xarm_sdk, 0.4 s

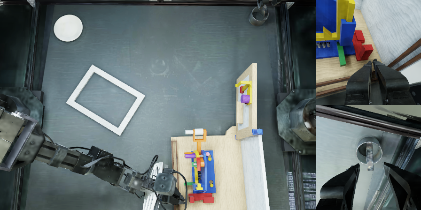R 370 -341 86, 2 0 -100, 24 -97 0, 38. L -237 -65 40, -36 -83 -43, -91 22 35, 0. Camera -122 3 857, 20 0 -98, 1 -100 0
right.set_servo_cartesian([370.3, -341.4, 85.8, 179.9, -1.0, 13.8])
right.set_gripper_position(520)
left.set_servo_cartesian([-237.2, -65.1, 40.4, 140.8, -56.4, -69.3])
left.set_gripper_position(0)

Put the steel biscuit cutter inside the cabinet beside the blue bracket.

right.set_servo_cartesian([369.5, -340.3, 73.1, 179.7, -0.5, 14.2])
right.set_gripper_position(463)
left.set_servo_cartesian([-237.6, -72.7, 38.9, 140.3, -56.4, -68.8])
